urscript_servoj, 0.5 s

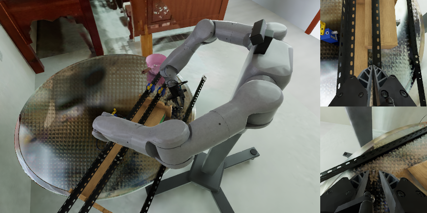R joints -8 -75 -55 -60 38 -43 50, 308 -83 17, -53 31 -79, 50 87 0, 24. L joints 7 -38 21 -61 -29 -2 -64, 461 317 107, 0 -31 -95, -100 1 0, 2. Camera 120 640 940, 26 -56 -78, -91 -42 0
servoj([-0.1432, -1.3088, -0.9642, -1.0531, 0.6633, -0.7590, 0.8721]) # right
rq_move(180) # right
servoj([0.1278, -0.6569, 0.3660, -1.0637, -0.5045, -0.0372, -1.1132]) # left
rq_move(249) # left

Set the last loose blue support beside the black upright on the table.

servoj([-0.1451, -1.3063, -0.9642, -1.0554, 0.6613, -0.7579, 0.8697]) # right
rq_move(191) # left
